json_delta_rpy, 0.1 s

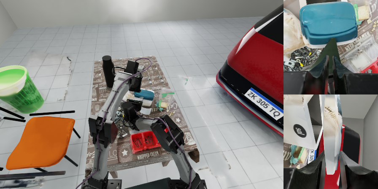R 499 22 148, 97 -22 -14, 13 -4 99, 22. L 489 42 251, 58 -34 -74, -34 -93 16, 7. Camera -92 46 867, 66 -3 -75, 0 -100 3

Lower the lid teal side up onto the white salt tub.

{"right": {"position": {"x": 0.1, "y": -0.3, "z": -0.6}, "rotation": {"roll": -0.2, "pitch": 0.3, "yaw": 0.0}, "grip": 0.00}, "left": {"position": {"x": 2.2, "y": -2.8, "z": 0.3}, "rotation": {"roll": 0.8, "pitch": -0.8, "yaw": -0.4}, "grip": 0.07}}
